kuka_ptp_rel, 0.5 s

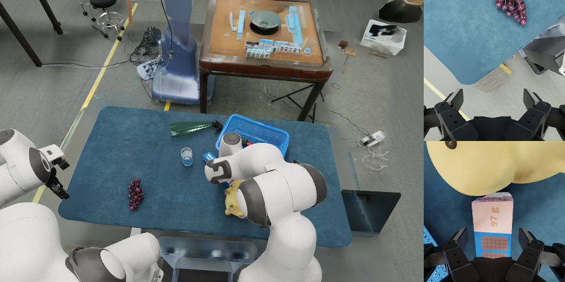R joints 19 16 1 -138 0 156 110, 471 -77 56, 2 1 -100, -71 70 -1, 71. L joints 29 -33 21 -146 13 112 35, 226 542 309, -3 -1 -100, -62 -78 3, 85. Camera -84 -29 1194, 55 3 -84, 8 -100 2

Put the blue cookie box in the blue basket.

R: PTP_REL {A1 0.34, A2 0.75, A3 -0.32, A4 0.17, A5 -0.69, A6 -0.63, A7 0.80}
R: GRIP(66.9)
